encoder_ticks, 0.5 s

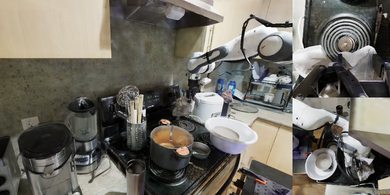R joints -29 29 4 -88 -3 117 -27, 627 -295 236, 0 -1 -100, -5 100 -2, 50. Camera 206 675 574, 63 -71 -31, -74 -67 3
1723,2373,2098,1043,2010,3384,1736,50

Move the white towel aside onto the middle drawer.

1718,2405,2105,1095,2011,3358,1705,11
